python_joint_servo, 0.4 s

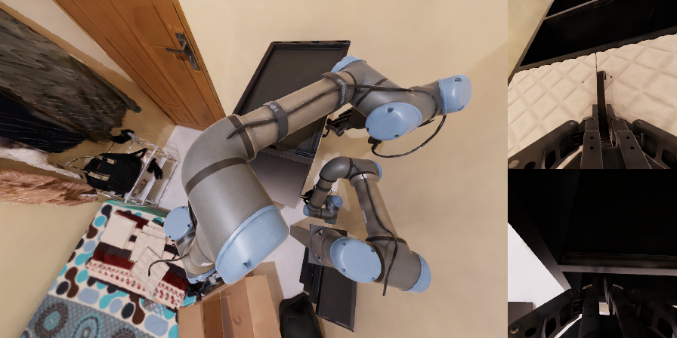R joints -92 -203 -102 41 128 -80, 293 -281 333, 11 61 -79, 98 -18 0, 11. L joints -138 -126 -61 -94 123 65, 470 -212 1079, 30 47 -83, -88 48 -4, 13. Camera 71 -20 1598, 31 15 -94, 18 -98 -10
right.servo_j([-1.601, -3.537, -1.783, 0.719, 2.228, -1.400])
right.gripper.move(0.011)
left.servo_j([-2.416, -2.198, -1.058, -1.638, 2.140, 1.142])
left.gripper.move(0.013)

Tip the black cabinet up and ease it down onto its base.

right.servo_j([-1.604, -3.541, -1.779, 0.724, 2.227, -1.394])
right.gripper.move(0.010)
left.servo_j([-2.419, -2.210, -1.045, -1.650, 2.143, 1.137])
left.gripper.move(0.000)
